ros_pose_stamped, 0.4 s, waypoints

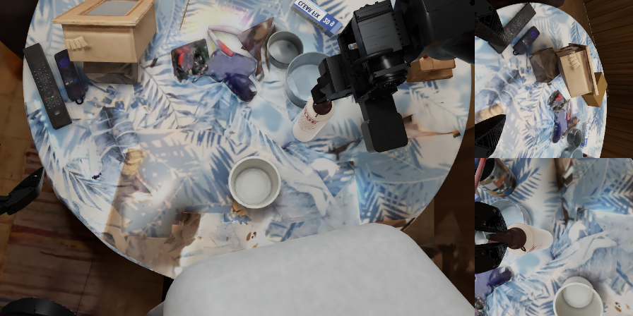R 415 -113 237, 8 2 -100, -31 95 -1, 12. L 270 438 240, 74 -33 -58, -41 -91 0, 92. Camera 169 40 896, 18 1 -98, 6 -100 0
right_pose: {position: {x: 0.4148, y: -0.1134, z: 0.2367}, orientation: {x: -0.156, y: 0.987, z: 0.002, w: 0.041}}
right_gripper: {position: 0.0116}
left_pose: {position: {x: 0.2697, y: 0.4384, z: 0.2404}, orientation: {x: 0.869, y: -0.183, z: 0.448, w: 0.097}}
left_gripper: {position: 0.0924}

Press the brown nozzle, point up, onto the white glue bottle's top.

right_pose: {position: {x: 0.4140, y: -0.1136, z: 0.2324}, orientation: {x: -0.156, y: 0.987, z: 0.002, w: 0.041}}
right_gripper: {position: 0.0595}
